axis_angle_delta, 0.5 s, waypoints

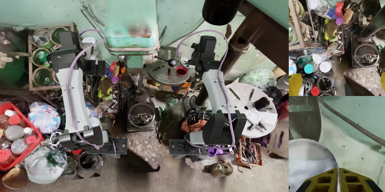R 431 -214 669, 86 3 -51, 50 -19 84, 2. L 276 269 704, 51 2 -86, 1 -100 -2, 94. Camera -157 28 1288, 46 0 -89, 1 -100 1

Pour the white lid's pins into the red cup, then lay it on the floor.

right position: -1.2 2.4 1.1; rotation: -0.49 -0.63 0.61 23.2; gripper: 0.0
left position: 0.0 0.0 0.0
